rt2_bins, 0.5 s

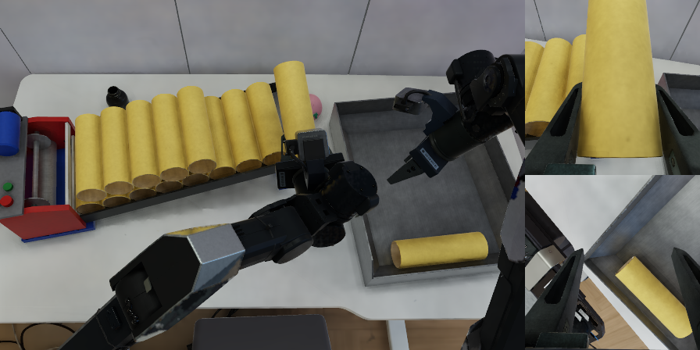R 345 -252 214, 1 45 -89, 70 -64 -32, 70. L 396 -81 225, 97 10 -22, 12 -99 7, 54. Camera -7 3 863, 47 -2 -88, -2 -100 1

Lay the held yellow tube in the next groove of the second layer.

0 109 89 91 106 143 186 72 143 162 129 143 147 134 144
